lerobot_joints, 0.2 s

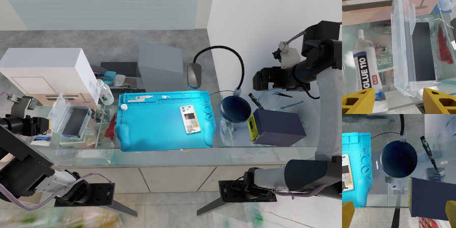R joints -12 77 97 -82 -6 -10, 280 -351 301, 47 2 -88, 1 -100 -2, 93. L joints 54 81 60 -57 36 60, 237 478 143, 57 -19 -80, -20 -98 9, 47. Camera -114 2 762, 52 -3 -85, -2 -100 2
{"right_j1.pos": -11.9, "right_j2.pos": 77.3, "right_j3.pos": 96.9, "right_j4.pos": -82.5, "right_j5.pos": -6.3, "right_j6.pos": -10.4, "right_grip.pos": 99, "left_j1.pos": 54.4, "left_j2.pos": 80.8, "left_j3.pos": 60.0, "left_j4.pos": -56.7, "left_j5.pos": 35.6, "left_j6.pos": 60.1, "left_grip.pos": 50}

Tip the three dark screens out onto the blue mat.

{"right_j1.pos": -11.9, "right_j2.pos": 77.3, "right_j3.pos": 96.9, "right_j4.pos": -82.5, "right_j5.pos": -6.3, "right_j6.pos": -10.4, "right_grip.pos": 100, "left_j1.pos": 49.4, "left_j2.pos": 72.9, "left_j3.pos": 52.0, "left_j4.pos": -46.6, "left_j5.pos": 29.0, "left_j6.pos": 52.9, "left_grip.pos": 50}
